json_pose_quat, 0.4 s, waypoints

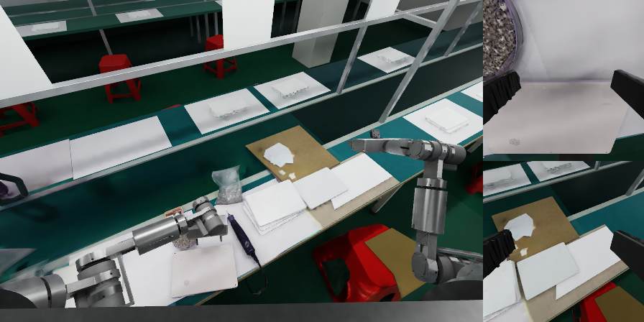R 723 -521 372, 76 -1 -65, 0 -100 2, 96. L 459 109 46, 0 0 -100, 13 -99 0, 96. Base. Camera 60 -2 1017, 66 -3 -75, -2 -100 2
{"right": {"position": [0.723, -0.521, 0.372], "rotation": [0.008, 0.908, 0.004, 0.418], "gripper": 0.096}, "left": {"position": [0.459, 0.109, 0.046], "rotation": [0.001, 0.998, 0.066, -0.001], "gripper": 0.096}, "base": [0.000, 0.000, 0.000]}

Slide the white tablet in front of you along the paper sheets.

{"left": {"position": [0.459, 0.108, 0.025]}}
